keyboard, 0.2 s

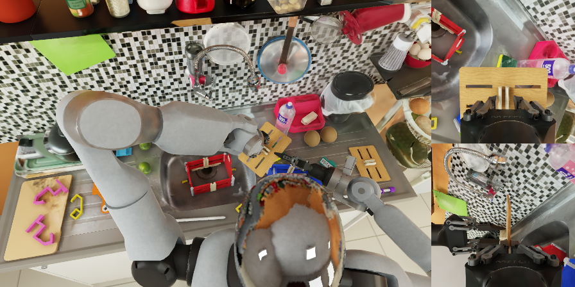R 216 826 498, -83 11 54, 37 84 39, 5. L 168 818 517, 37 84 40, 60 -54 59, 31. Camera 1127, 0 84 55, 100 0 0

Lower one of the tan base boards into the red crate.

R> x5 L> a1 x24
